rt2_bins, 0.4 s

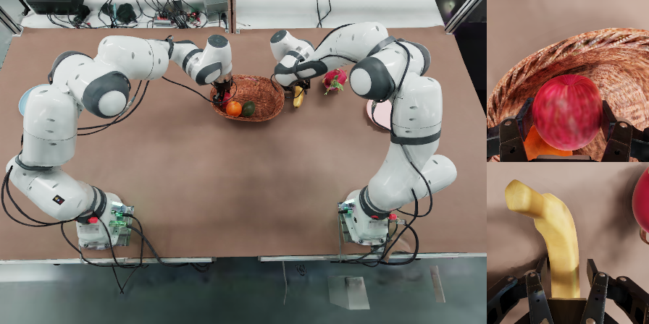R 562 -323 25, -9 -42 -90, -17 -88 43, 55. L 502 42 56, 0 0 -100, 90 -43 0, 68. Camera -233 -20 1101, 37 -2 -93, -2 -100 1

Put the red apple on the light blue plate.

0 131 143 167 129 127 127 82 128 128 161 128 128 128 173
